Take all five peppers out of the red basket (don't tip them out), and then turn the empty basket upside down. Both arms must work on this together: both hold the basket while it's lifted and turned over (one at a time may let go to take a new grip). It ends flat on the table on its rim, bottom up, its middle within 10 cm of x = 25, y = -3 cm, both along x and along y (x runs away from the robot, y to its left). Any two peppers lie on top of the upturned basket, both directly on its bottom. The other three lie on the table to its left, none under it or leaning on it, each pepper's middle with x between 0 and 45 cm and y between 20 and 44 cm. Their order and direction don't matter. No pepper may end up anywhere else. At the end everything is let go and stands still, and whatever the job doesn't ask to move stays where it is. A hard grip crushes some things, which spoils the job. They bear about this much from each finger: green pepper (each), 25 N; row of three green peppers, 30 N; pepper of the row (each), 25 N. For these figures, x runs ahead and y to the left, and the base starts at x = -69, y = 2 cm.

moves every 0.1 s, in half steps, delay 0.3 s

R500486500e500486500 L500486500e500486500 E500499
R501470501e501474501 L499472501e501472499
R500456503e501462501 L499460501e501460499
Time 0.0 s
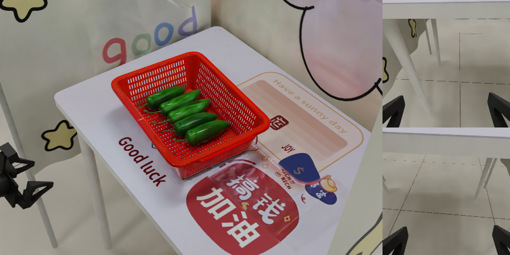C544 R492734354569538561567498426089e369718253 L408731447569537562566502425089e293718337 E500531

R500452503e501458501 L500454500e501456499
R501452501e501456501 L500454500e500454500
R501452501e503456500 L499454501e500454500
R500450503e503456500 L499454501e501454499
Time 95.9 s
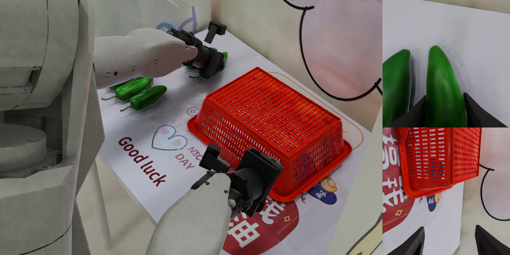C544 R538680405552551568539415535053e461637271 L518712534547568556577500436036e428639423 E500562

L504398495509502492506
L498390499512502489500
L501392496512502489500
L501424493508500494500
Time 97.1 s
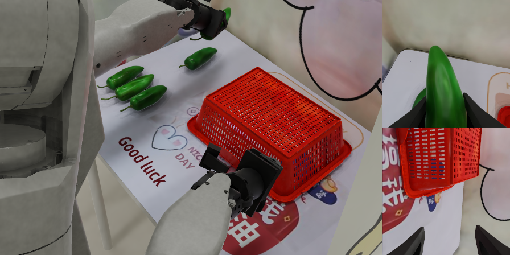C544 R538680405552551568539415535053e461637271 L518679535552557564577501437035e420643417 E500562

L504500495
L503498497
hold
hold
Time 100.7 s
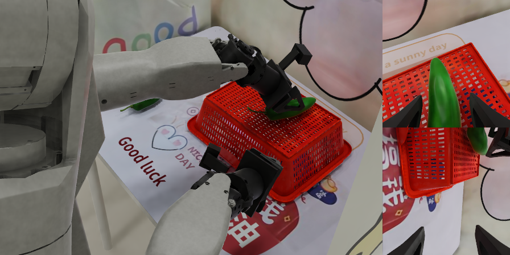C544 R538680405552551568539415535053e461637271 L558677460574564521528499404050e414645410 E500562

L351516537500486500500
L354516542500486503500
L359514539500486503500
L361512537500486500500
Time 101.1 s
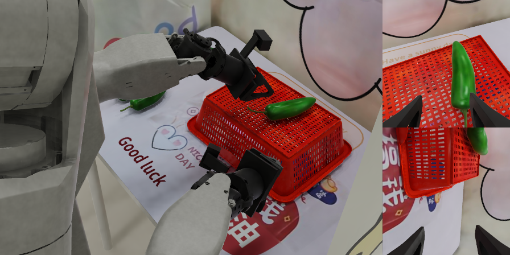C544 R538680405552551568539415535053e461637271 L530675466575560528536499407050e392647404 E500562

L359514539500486500500
L358518537500486503500
L359516536499486504500
L361512534499486502500
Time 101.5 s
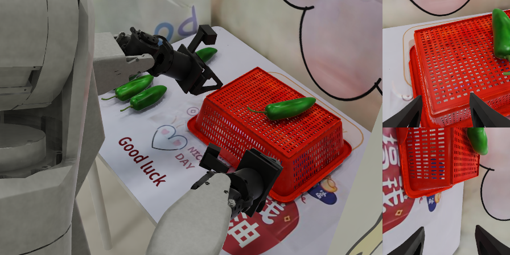C544 R538680405552551568539415535053e461637271 L506677474572560535545499411050e374645400 E500562

L362512536499488502500e423468454
L370514532500488503500e435468456
L380514530500488503500
L420508515500492500500
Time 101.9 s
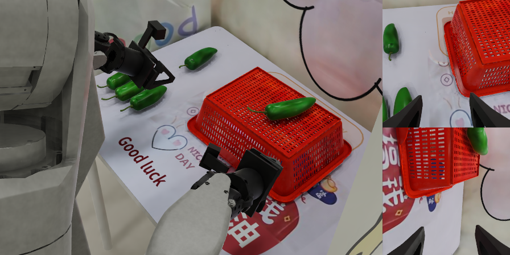C544 R538680405552551568539415535053e461637271 L478680483567561542553499415050e357640394 E500562

L447504509
L476498506
L493492505e502498494
L500492503
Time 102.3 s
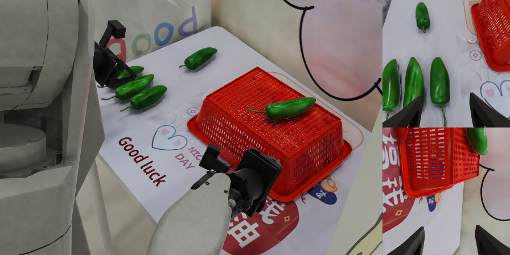C544 R538680405552551568539415535053e461637271 L460683487563563546559500419050e347635388 E500562

L502492504
L502494504
L502494504
L500496503
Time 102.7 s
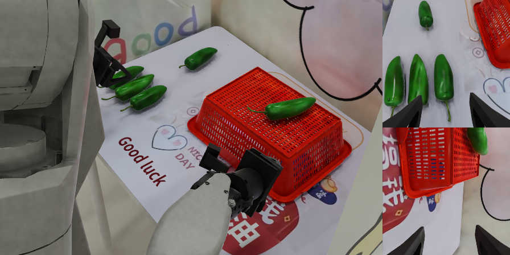C544 R538680405552551568539415535053e461637271 L459683487564562546559500419050e346635387 E500562

L500496503
L500496503
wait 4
L508510507499496502500
L517524515497494503500
L537552530495492506500
L552574541492490509500
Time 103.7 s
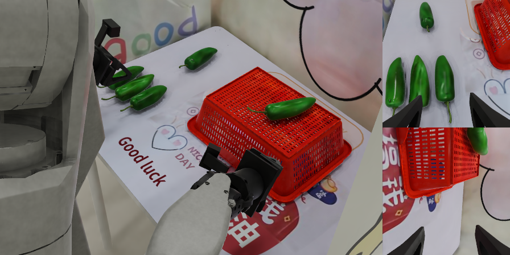C544 R538680405552551568539415535053e461637271 L459682488563562547559500419050e349636388 E500562

L557578545492488506500
L555572543493490505500
L539562529496494505500
L525552520
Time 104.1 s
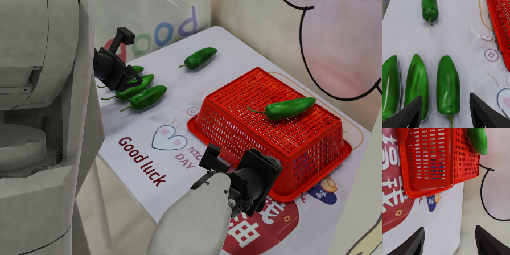C544 R538680405552551568539415535053e461637271 L467696496557567548565500424050e359641392 E500562

L512534511
L507524504e520502502
L507522501e518502497
L511524496
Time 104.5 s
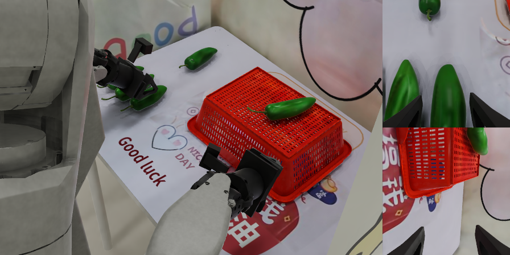C544 R538680405552551568539415535053e461637271 L472707501554569549567500426050e370644397 E500562

L508524499
L507524501
L506514500500500500495
L504504498500502500495
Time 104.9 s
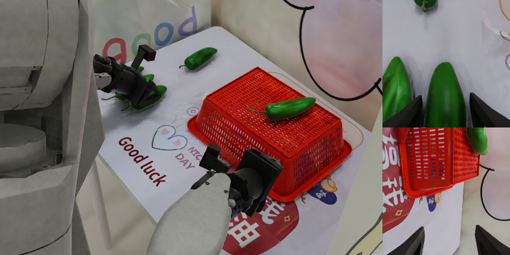C544 R538680405552551568539415535053e461637271 L474711501554568549567500426050e373645397 E500562

L501500496500502500492
L501498496500500500492
L501498496499500502492
L500500497499500502492
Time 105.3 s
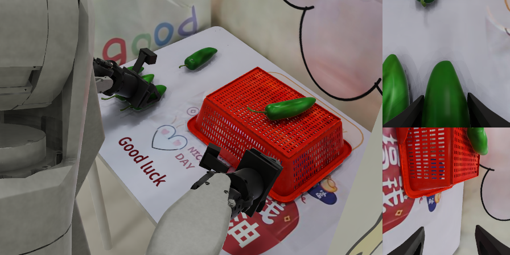C544 R538680405552551568539415535053e461637271 L474713501554568549567500426044e374645398 E500562

L500494497499500502492
L500486497500500500495
L500462500501500498495
L500444500503500497506
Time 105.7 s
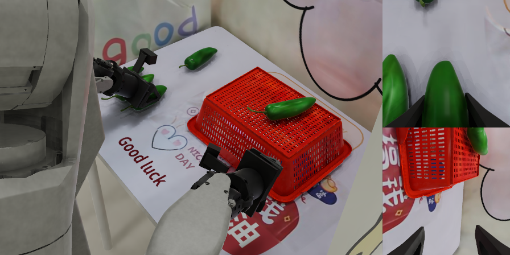C544 R538680405552551568539415535053e461637271 L474713501554569549567500426040e374645397 E500562

L498416499505500494500
L496396502508498491500
L493386505509498489500
L496390502509500489500
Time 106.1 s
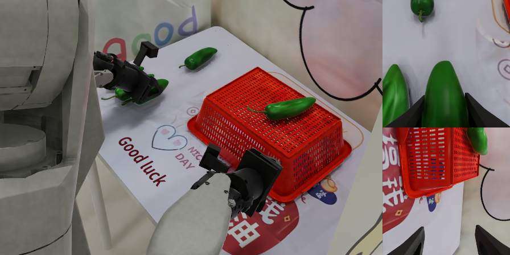C544 R538680405552551568539415535053e461637271 L476703500556566549566500425040e372645396 E500562

L496420499507500492500e496494478
L494448500504500495500e502496480
L494478500
L500496494
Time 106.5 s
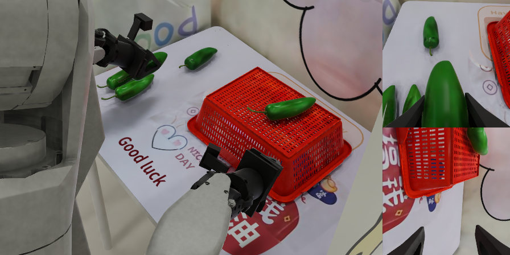C544 R538680405552551568539415535053e461637271 L476681501561558554566500425040e368644393 E500562

hold
hold
hold
hold
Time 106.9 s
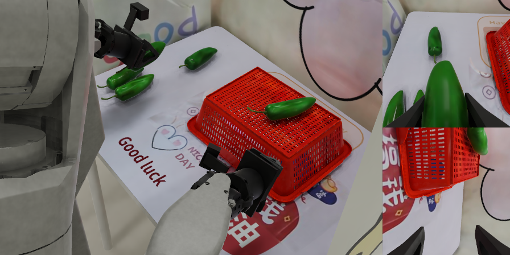C544 R538680405552551568539415535053e461637271 L475679501561558555567500425040e369644392 E500562

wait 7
L518496495500502500500
L533498489500506500500
L574496477501512498500
L602492472501518498500
L623488467501522498500
L627486471501522498500
L629486472501520498500e576508538
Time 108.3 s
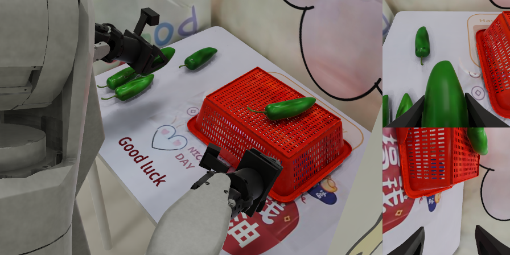C544 R538680405552551568539415535053e461637271 L490681494566559547559499419040e375645395 E500562

L629488472501522498500e580506536
L631488469503522497500
L634488463501522498500
L627490471502520501500
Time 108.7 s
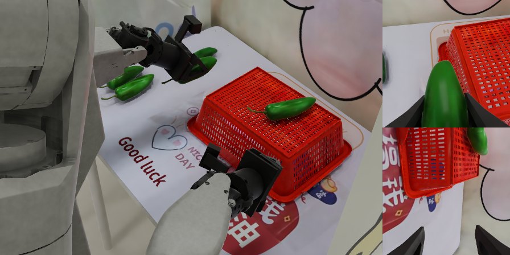C544 R538680405552551568539415535053e461637271 L512681488572559538547500412040e386647402 E500562

L620490475500520503500
L591498484498514509500
L565508493497508516500
L531518501497504516500
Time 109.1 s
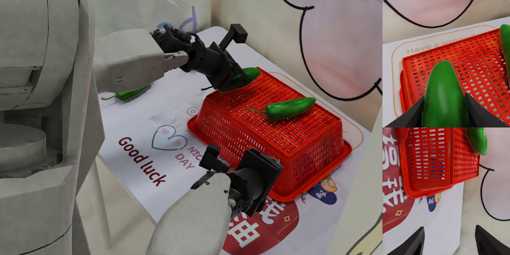C544 R538680405552551568539415535053e461637271 L537681478576560525532499405040e401647409 E500562

L512526505498502511500
L500520506499500507500
L497518503
L500504503500500500516
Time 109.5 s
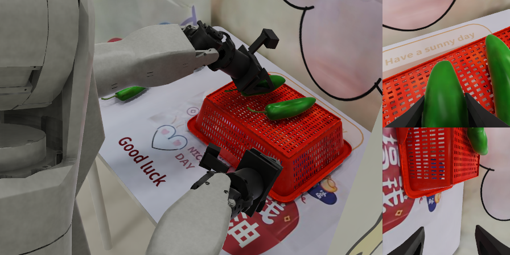C544 R538680405552551568539415535053e461637271 L546684477571567520528499404040e410645414 E500562

L502500504501500498516
L502494504501500498511
L500492503
L500480503
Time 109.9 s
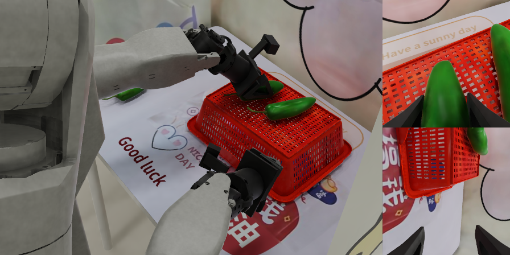C544 R538680405552551568539415535053e461637271 L545688477570569520528499404054e411645414 E500562

L500472503
L487450502502500494500
L473436497505500488500
L437436493507496480500e431510455
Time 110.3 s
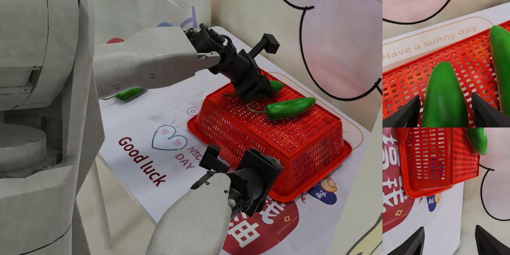C544 R538680405552551568539415535053e461637271 L545685476570569520528499404055e410645414 E500562

L407444493507490477500e406510434
L380454488510486477500
L366458483510482477500e376498402
L363460486510482477500e383490400
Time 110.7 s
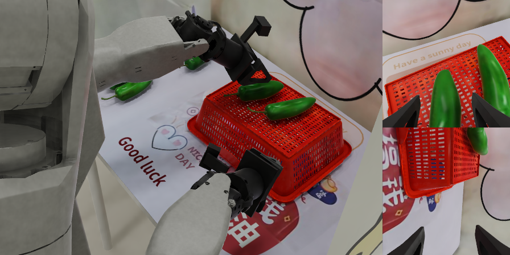C544 R538680405552551568539415535053e461637271 L537672476578558524530499405055e401646408 E500562

L363456492508480475500e387482398
L388464492507482480500e411482416
L414474489505486486500e432482435
L453488490501494493500e464488463
